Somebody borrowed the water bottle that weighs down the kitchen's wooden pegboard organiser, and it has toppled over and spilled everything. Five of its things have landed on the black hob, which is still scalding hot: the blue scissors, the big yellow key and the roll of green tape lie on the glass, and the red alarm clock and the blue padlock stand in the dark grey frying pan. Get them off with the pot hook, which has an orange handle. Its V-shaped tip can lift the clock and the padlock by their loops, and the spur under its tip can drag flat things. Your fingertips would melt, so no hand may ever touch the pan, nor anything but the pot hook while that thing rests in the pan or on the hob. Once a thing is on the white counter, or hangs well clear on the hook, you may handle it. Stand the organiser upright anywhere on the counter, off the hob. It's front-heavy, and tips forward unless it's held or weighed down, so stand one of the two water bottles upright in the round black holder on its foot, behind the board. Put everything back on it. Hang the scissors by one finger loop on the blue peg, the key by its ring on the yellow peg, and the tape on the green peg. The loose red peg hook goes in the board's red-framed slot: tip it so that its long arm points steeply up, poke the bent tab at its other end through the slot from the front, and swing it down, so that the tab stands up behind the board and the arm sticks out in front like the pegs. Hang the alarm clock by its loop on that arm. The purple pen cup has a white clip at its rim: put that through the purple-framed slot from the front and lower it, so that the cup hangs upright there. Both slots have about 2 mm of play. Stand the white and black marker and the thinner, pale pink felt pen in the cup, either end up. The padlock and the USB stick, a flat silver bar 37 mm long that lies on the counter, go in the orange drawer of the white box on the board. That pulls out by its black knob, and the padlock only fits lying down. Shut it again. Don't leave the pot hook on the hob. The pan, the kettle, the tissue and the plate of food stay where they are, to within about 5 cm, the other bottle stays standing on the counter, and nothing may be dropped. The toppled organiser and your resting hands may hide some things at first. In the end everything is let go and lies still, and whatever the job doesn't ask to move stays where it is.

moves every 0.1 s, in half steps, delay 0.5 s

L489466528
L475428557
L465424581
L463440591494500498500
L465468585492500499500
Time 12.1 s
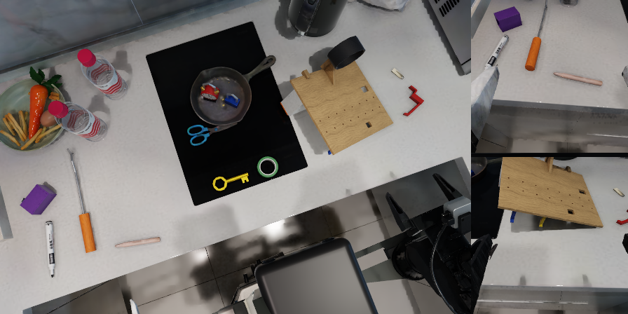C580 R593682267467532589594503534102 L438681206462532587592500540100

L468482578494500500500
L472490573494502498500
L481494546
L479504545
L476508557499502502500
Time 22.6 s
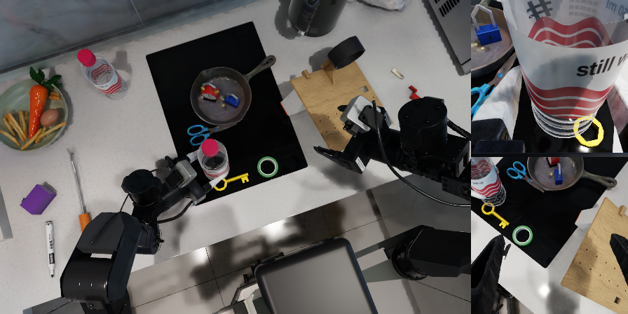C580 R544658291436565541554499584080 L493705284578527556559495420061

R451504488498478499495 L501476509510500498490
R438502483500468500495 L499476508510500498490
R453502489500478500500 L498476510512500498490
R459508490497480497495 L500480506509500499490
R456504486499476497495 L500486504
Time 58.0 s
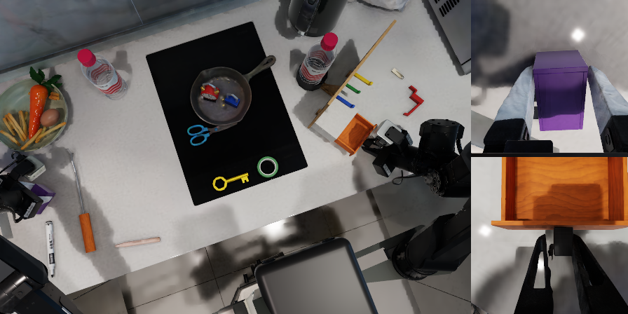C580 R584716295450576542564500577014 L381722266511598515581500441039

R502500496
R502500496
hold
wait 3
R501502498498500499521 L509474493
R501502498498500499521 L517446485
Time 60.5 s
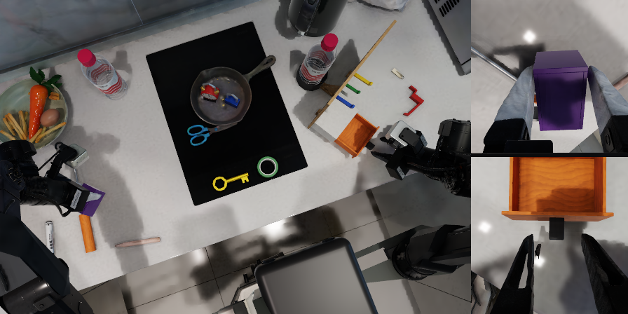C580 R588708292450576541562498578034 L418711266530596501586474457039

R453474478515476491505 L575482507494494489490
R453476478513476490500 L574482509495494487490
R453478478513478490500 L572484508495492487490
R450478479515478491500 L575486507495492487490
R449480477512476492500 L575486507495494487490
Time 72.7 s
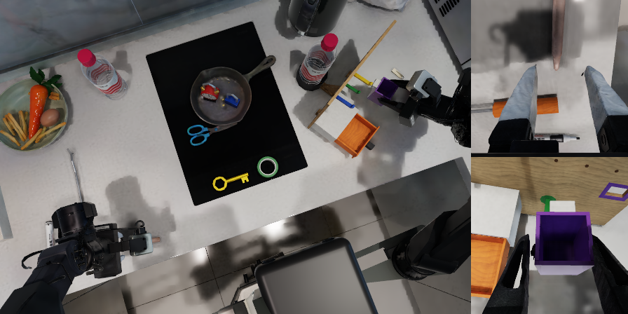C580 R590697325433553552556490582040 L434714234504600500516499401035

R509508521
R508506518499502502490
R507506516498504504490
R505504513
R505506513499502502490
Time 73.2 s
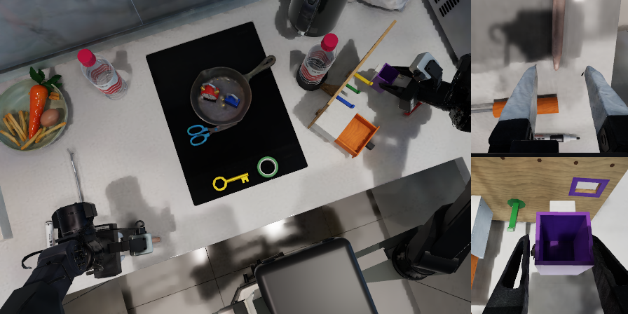C580 R592701334433552553560496580040 L434714234504600500516499401035

R505504515499502502490
R504502510
R502500505
hold
hold
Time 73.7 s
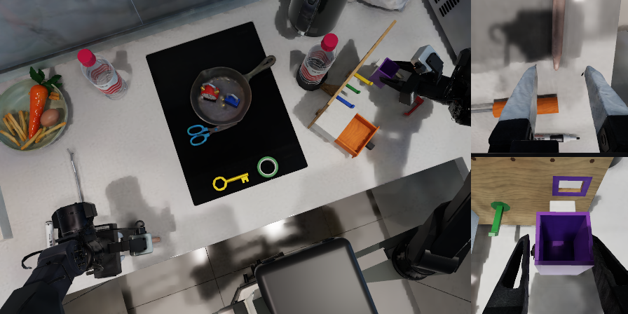C580 R594702338433551554562499578040 L434714234504600500516499401035

hold
R496502505
R492504510
R490506509
R487504510500500500490
R487504510
R485504509
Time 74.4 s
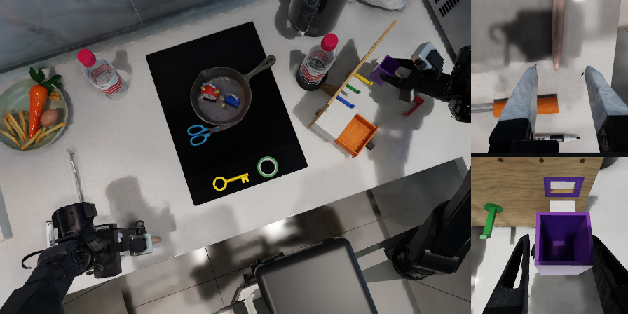C580 R594703339433551554563500578040 L434714234504600500516499401035

R489504506
R493502501
hold
hold
hold
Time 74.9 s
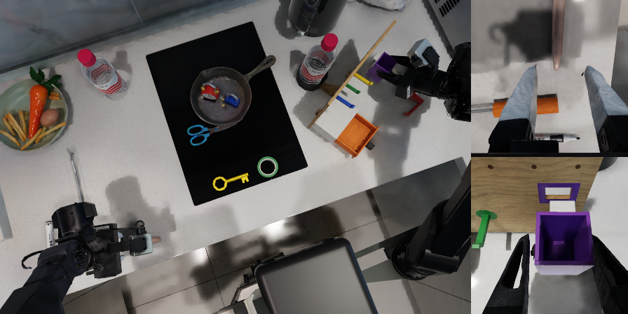C580 R593704342434551555564500577040 L434714234504600500516499401035

R493500501
R488500504
R486500507
R487500510
R492500508
R491500505
R488500508
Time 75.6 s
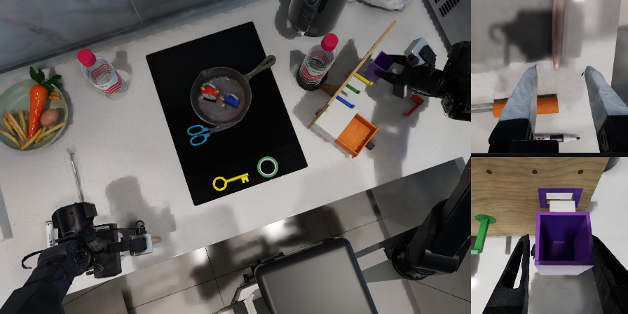C580 R591704343434551555564500577040 L434714234504600500516499401035

R491500507
R497498503
hold
hold
hold
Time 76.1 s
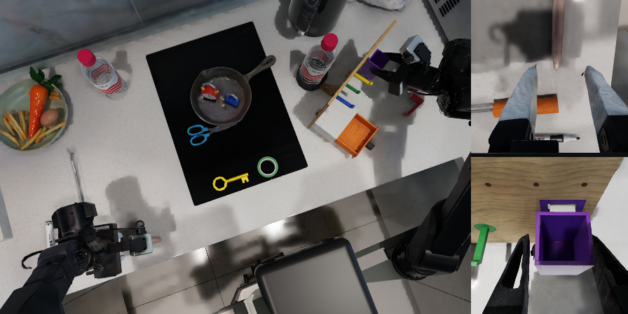C580 R589705344434551555564500577040 L434714234504600500516499401035

R500504500 L496522498
R500508500 L494542500500502500500
R500510500 L496544494
R498510499 L499538493
R498510499 L500532496
R498508499 L499528497
R498508499 L501524498498502499500
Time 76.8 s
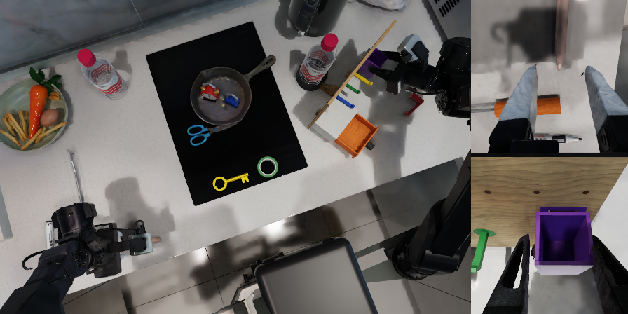C580 R588705345434551555564500577040 L434716235503600501515501401035

R499506497 L501516498
R499504497 L501514498
L501516498
L503518499
L503518497
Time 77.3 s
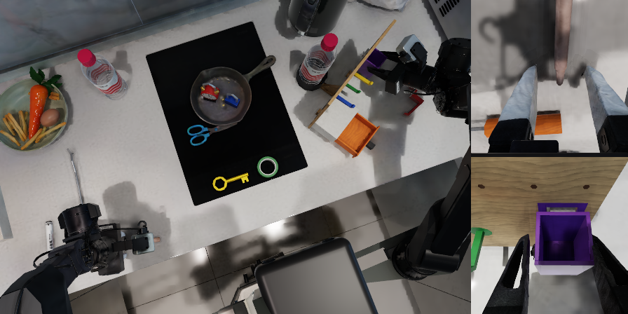C580 R588706345434550555564499577040 L433724234503600500515500401035

L501510498500500500465
L501506498500500500465
L503504497498500499481
L505504493496500498492
L504504495498500499492
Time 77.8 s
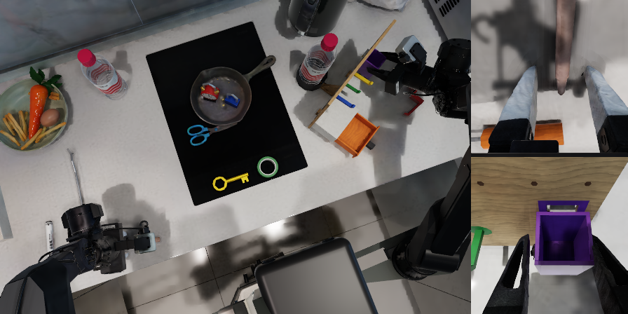C580 R588707345434550555564499577040 L433727234503600500514500401035

L502504496498500499492
L502504494
L502504494
L502504496
L502504496
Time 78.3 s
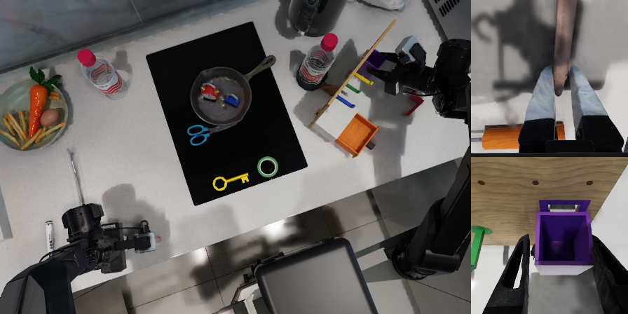C580 R588707345434551555564499577040 L433727235503600502514501401009

L502504496
L502504496
L502504496
L502504496
L502504496
L502504496
L502504496
L502504496
R500500500500502500516 L504474500
R500500500500502500516 L506444502499500497492
R500500500500500500513 L504436510
L521450539509496493492
L547468548505494483492
L551478549506496481492
L554486548504494480492
L558490548502494479492
L561492551503494477492
L543492537502496484492
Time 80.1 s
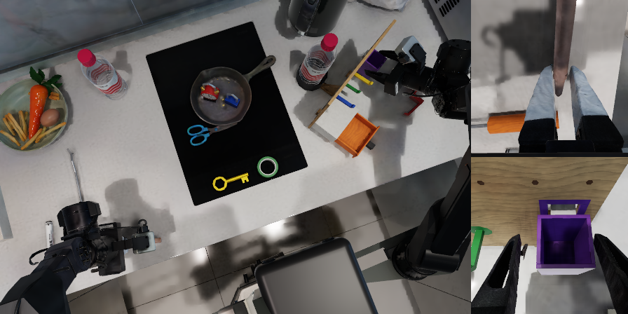C580 R588707345434550556564499577054 L437719235509600499517498401009

R517498485 L543492537502496484492
R536496471 L553492544502494479492
R550498462 L561492551503494477492
R537496474 L543494537502496486492
R517496468497502501500 L545492538504496484492
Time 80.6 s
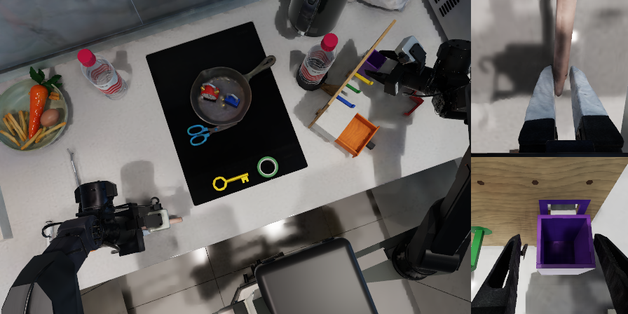C580 R588707345434550556564499577054 L451716246527596501522495403009

R507494457497502503500 L555490544504494480492
R506492448497502503500 L562490549503494477492
R506494464 L545494538502496484492
R486492460494502504500 L544494540504496484492
R465490449491504505500 L554490546504494480492
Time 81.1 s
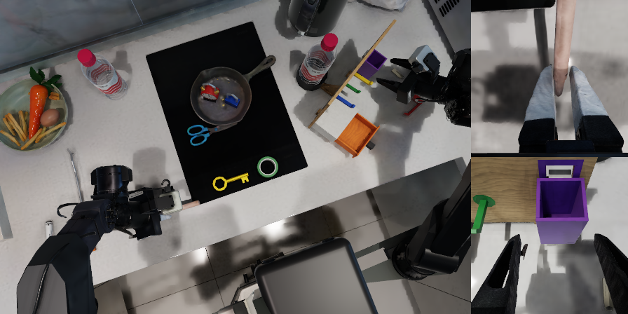C580 R595707339434551555564500577054 L463715254541591503527491404009

R456488439491504507500 L563490552505494476492
R465490453496502505500 L545492538502496484492
R464492457494502504496 L544494535502496484492
R454490453491504507495 L555490544504494480492
R445486445490504509500 L564490550505494478492
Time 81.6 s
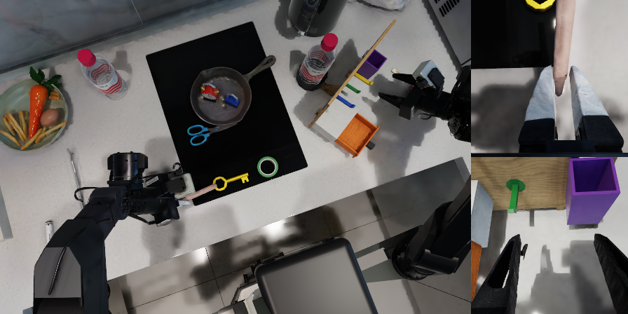C580 R594706328434551554566505575054 L475714263556583506531486406009

R461490458493502506500 L546492536504496484492
R458488461493500506500 L544492535505496483492
R450486460491504507500 L553488544503494477492
R437484453490502509500 L564488550503494477492
R452488463492500508500 L548492537504496484492
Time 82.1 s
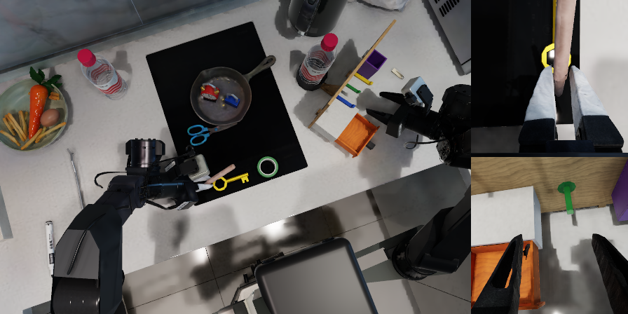C580 R584703317433551554568515571051 L488713273569572510534481408009

R451488467492500508495 L548492535504496484492
R443486466490504509495 L554488542502494479492
R432482459492502510500 L564488548505494476492
R451486467495500507500 L546494534505496483492
R448486470492500508500 L522496515503500493492
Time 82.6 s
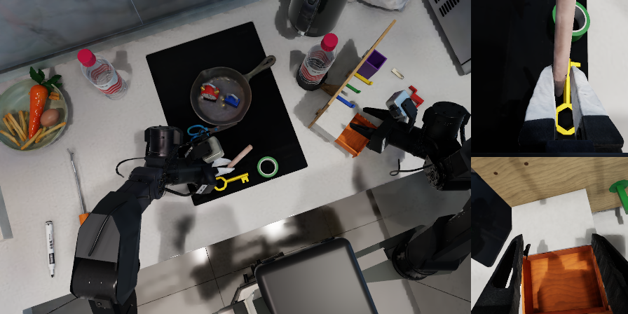C580 R573700307432552552570525567050 L501712282579559515536475410009

R438486472490504509500 L506494507
R425482467489500511500 L501490507
R443486475494498508500 L500488506
R442486483495498507494 L500488506
R434486486491502507494 L500488504
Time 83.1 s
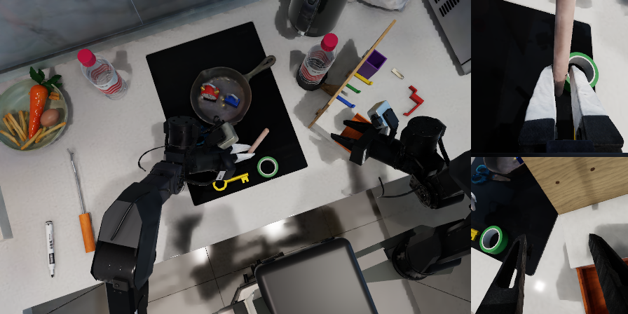C580 R561698300431551551571535561046 L513711290586547519536470412009

R424484484492500510500 L500492504
R443488485494500508500 L501494503
R451492488496500505500 L499496502
R455494494496500505500
R457492495496498505500
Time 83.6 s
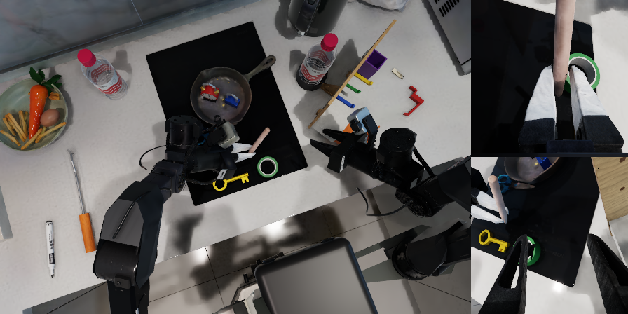C580 R547695295430551550571544554042 L513711291586547519536470412009

R467498497495500502500
R473496497
R479498498
R482498497497500501500
R482498497
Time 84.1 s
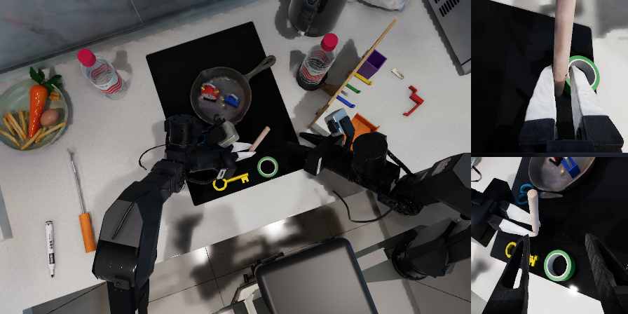C580 R534692293428549549569551551040 L513711291586546520536471411009

R481498499497502501500
R483498499
R487498499
R494500500
hold
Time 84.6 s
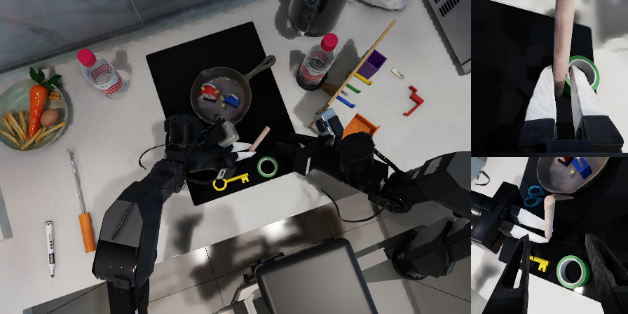C580 R529691292428550548569553550040 L513711291586546520536471411009

hold
hold
hold
R483516504
R470526509497500501500
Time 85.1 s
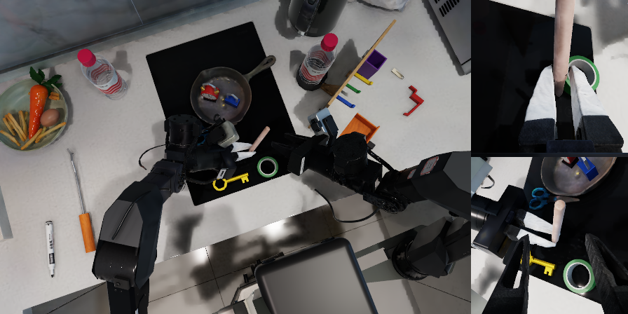C580 R526691292428550548569553549040 L513710291586546520536471411009

R471528507
R475520509
R476514510
R478512511
R486508507
R489506506
R488504508
R488506508
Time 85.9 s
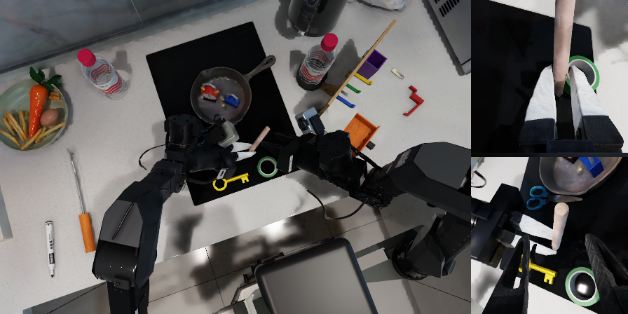C580 R521696294428551547569554548040 L513710291586546520536471411009

R488506508
R490506509
R493502506502500501460
R497500503502500501460
R499498502500500500475
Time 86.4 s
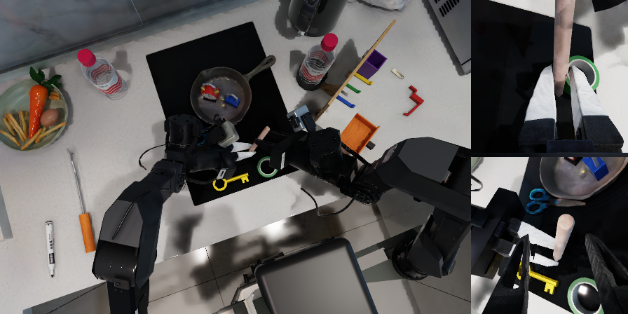C580 R517698296428551547569554548040 L513710291586546520536471411009

R499498502500500500491
R499496502501500503491
R499496502501500503491
hold
hold
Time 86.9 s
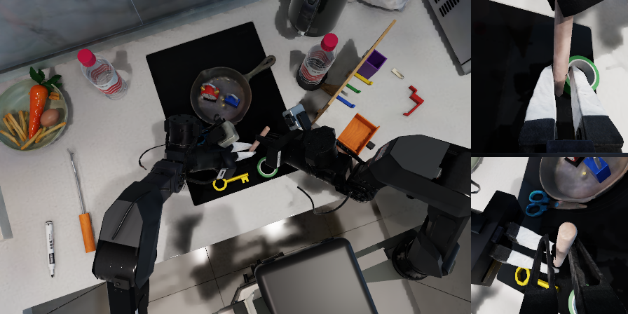C580 R516700297428551547569554548010 L513710291586546520536471411009

hold
hold
L501500498500500500521
L500500500500500500521
L502500501500500500516
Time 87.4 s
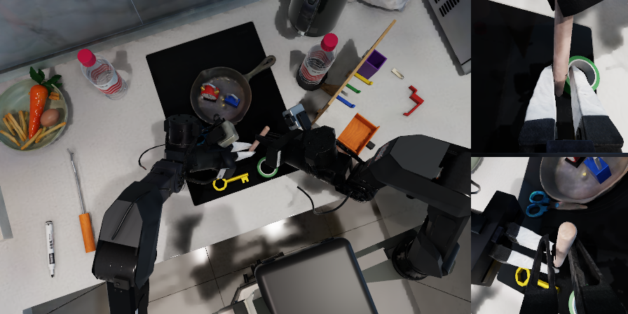C580 R516699297428550547569554548010 L513710291586546520536471411009

hold
hold
hold
hold
hold
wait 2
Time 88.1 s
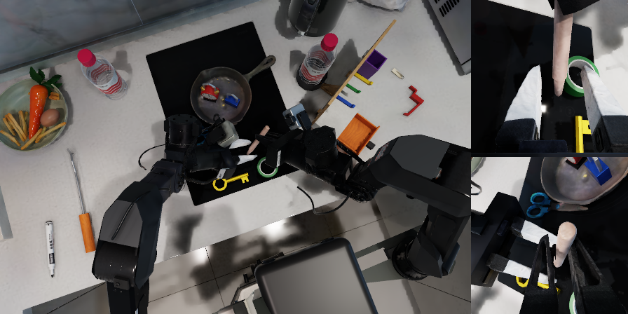C580 R515699297428550548569554548010 L513710291586546520536471411029

hold
L474486494
L447472487
L451472493
L446478489501494503500
L440480477499494502500
L446486480497494503500
R528498494503500497491 L442492478498488506500
R557494489504498495491 L438500466497482507500
R574492487504498495491 L433504457494480508500
R549490496 L452500474497486507500
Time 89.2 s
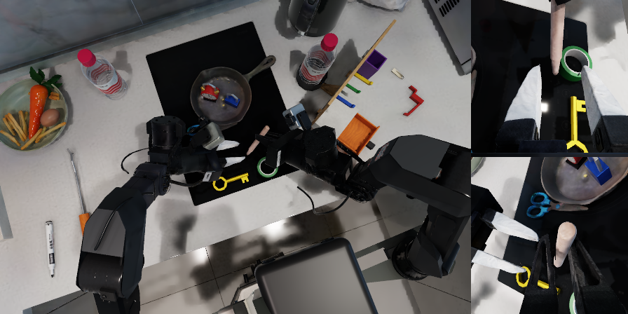C580 R515699297427550548569554548010 L504705288586546521537471412029

R552492493504500495491 L454498475497486507500
R565490490507498494491 L444502468495484507500
R578490489507500494491 L432506459494480508500
R554492494 L451502473497484507500
R555490499506500496491 L452500469495486507500
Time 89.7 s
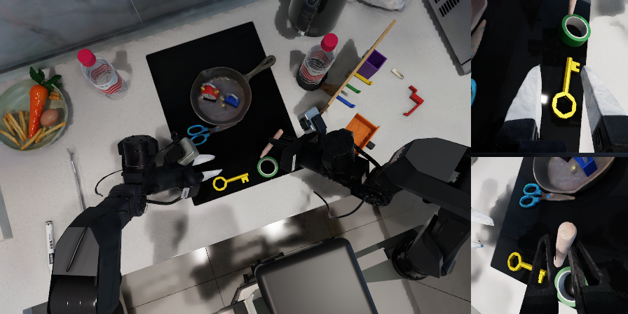C580 R525698295428551547569552550010 L490705281581551528548470417029

R566486503509496495491 L441502465495482507500
R580484505509498493491 L430506460494478508500
R556488506507502494491 L453502472497486507500
R553486513509502493491 L455502473497486507500
R560482518512496492491 L443504466496482509500
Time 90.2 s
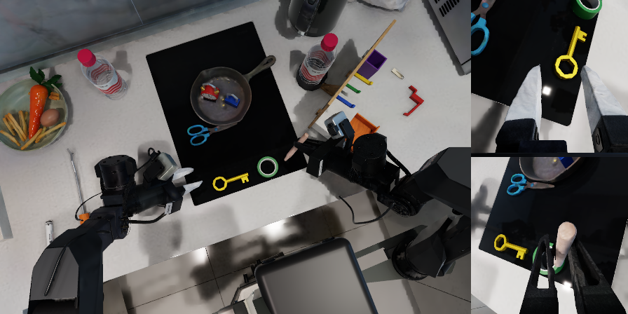C580 R538697292429551548570547554010 L479706274574557536559470425029

R575480527513498490491 L431506458494480510500
R553482524509502493491 L453502472497486507500
R549482533509502493491 L453502472497486507500
R551480538512496492491 L444506462495482507500
R564476550515500489491 L431506457494478508500
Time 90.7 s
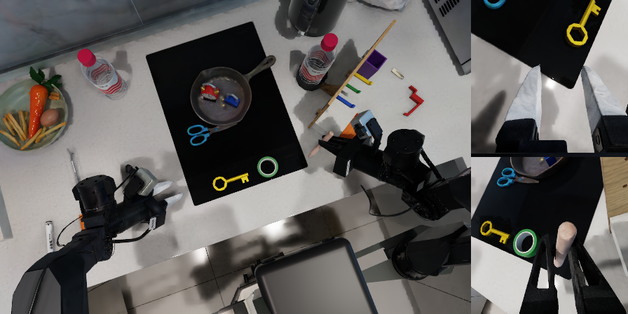C580 R552693293429551548569539561010 L466707266565562543570471435029

R545482538509502493491 L454504470495486507500
R539484542509502493491 L455504473495486507505
R541482552510496491491 L445506465494484508505
R549478564513498490491 L434506455494480510500
R537486548507500494491 L455504468495486507500
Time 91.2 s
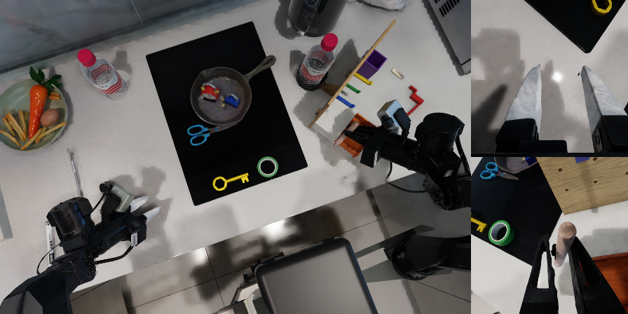C580 R565689299430552549568528568010 L453708258555568549581473447029

R530490547507500494491 L455504468495486507500
R530490558508498492491 L444506462494482508500
R534486570508498492491 L434506455494478510500
R525490549506498496491 L455504468495486507500
R520492551505498498491 L456506469496486505500
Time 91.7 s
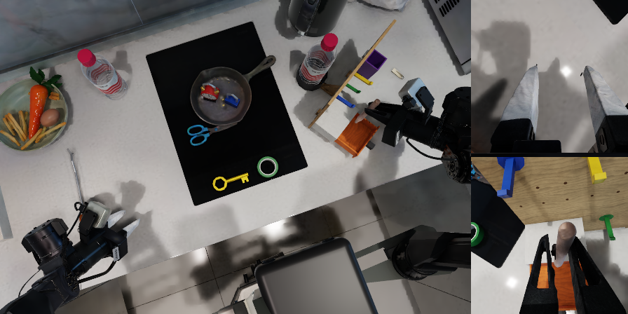C580 R575684310432551552567517572010 L440709251543573553588477460033

R520494562504498495491 L445506465495482507500
R523490576507498494491 L436508456494478508500
R517494554 L457506467495486507500
R517494553503500497491 L457506467493486506500
R520492562504498495491 L446506463493484506500
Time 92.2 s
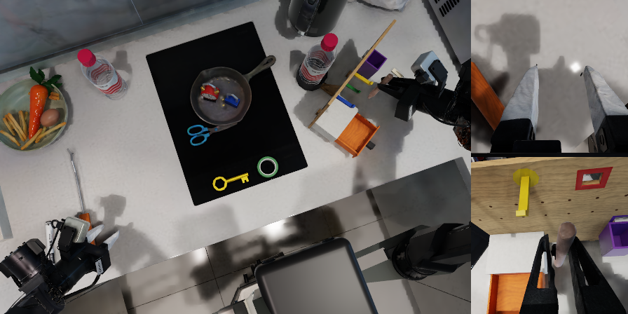C580 R581682323433552553566509575010 L428710243532577555594481472033

R523488576509498495491 L434508455494480508500
R517494554 L452506469495484507500
R507500525 L454506470495484507500
R502500505 L444504464494482508500
L435506458494480508500
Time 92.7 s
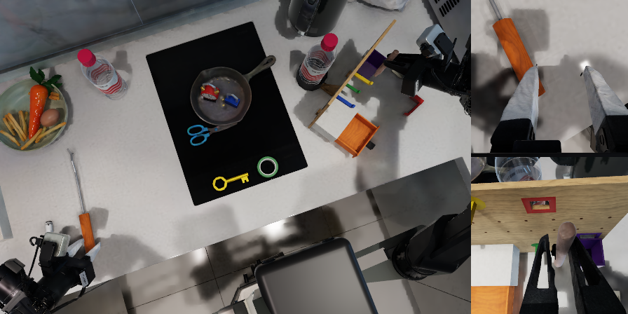C580 R585680337433552553564504576010 L416711235520581555598486485033

L454504470495486507500
L463506474496488505505
L464504477496490505505
L464504477496490505500
L471504481498492504500
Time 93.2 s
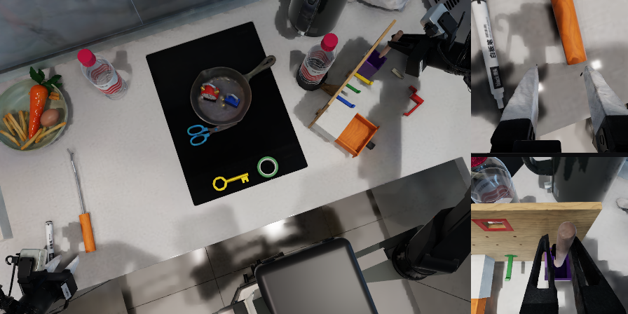C580 R587680345434552554564501577010 L403712227507584554600492501033

L478504485498494504500
L482504486497496503500
L483502489498496504500
L483502489499496502500
L485502489497494501500
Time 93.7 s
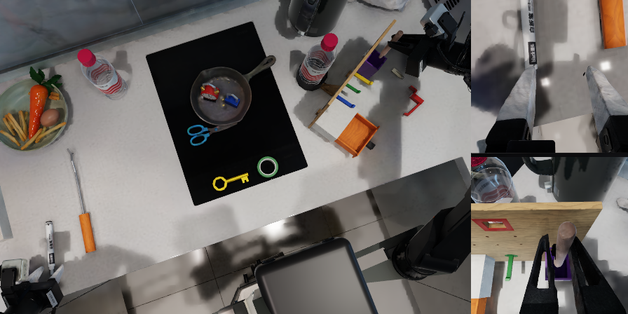C580 R587680345434552554564502577010 L394713221498586551599496510037

L483502489497494501500
L490500492
L494502493
L497500497
L497500497
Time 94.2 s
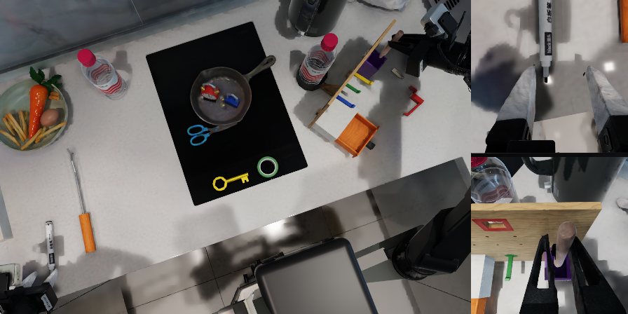C580 R587679345434552554564501577010 L390713219495586550599498514037

hold
hold
hold
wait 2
R501518503 L498526510499502502500
R502538505 L493552521
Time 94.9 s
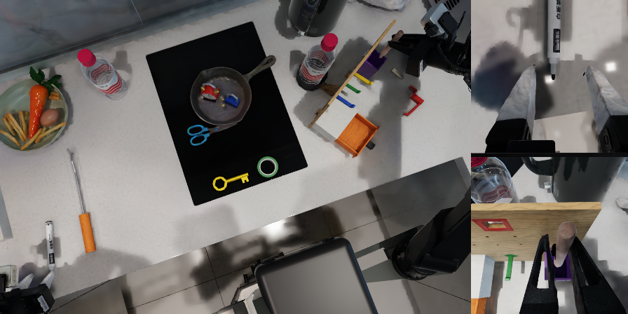C580 R587679345434552554564501577010 L389713218494587550599498516037

R502550505498500499491 L500564526
R502558501494500498491 L507562520500504496500
R500536500 L508538512
R497530501494498500491 L508528508
R498532504492498499491 L505522509
R498532504492500499491 L503520508
R497524503 L507514503
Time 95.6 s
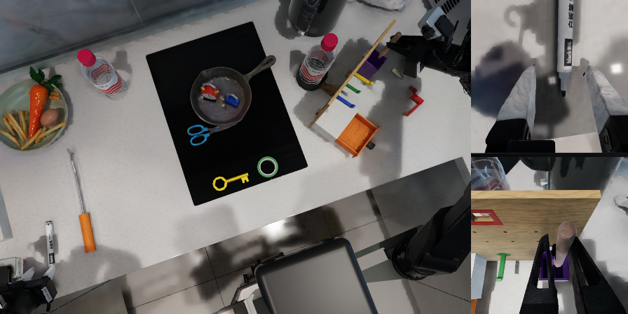C580 R588684347434552555564500577010 L386721222492586550599501515037

R495518502496500498491 L506506502499500497462
R497518503496498498491 L506504500499500497462
R497518503496498498491 L506504500499500497477
R497520501494500500491 L506504500499500497488
R497518501 L506504500499500497488
